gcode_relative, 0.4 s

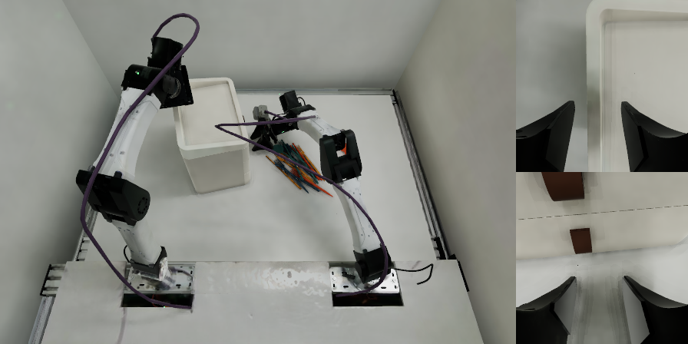R 486 28 28, -14 91 -38, 99 16 0, 46. L 432 253 301, 67 18 -72, 25 -97 -1, 49. Camera -175 12 950, 50 0 -87, 1 -100 0

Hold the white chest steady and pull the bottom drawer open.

T1 G91 G1 X-0.2 Y0.9 Z0.8 A0.0 B-0.2 C0.1 S45.7
T2 G91 G1 X-0.6 Y-0.8 Z-1.1 A0.0 B0.0 C0.0 S47.7
